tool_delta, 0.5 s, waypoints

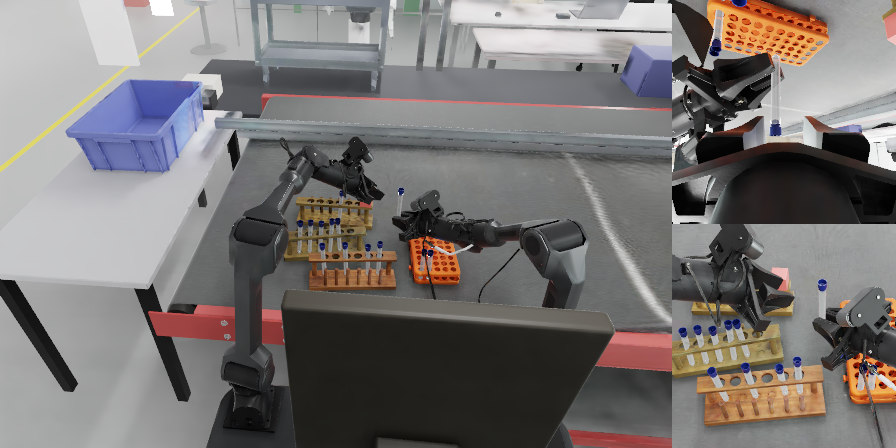R 177 764 977, -67 30 68, -72 0 -70, 11. L 101 667 968, 76 57 31, -37 0 93, 35. Camera 927, 0 63 78, 100 0 0

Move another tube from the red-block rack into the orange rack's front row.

R500500500500500500493 L470489559499499500501
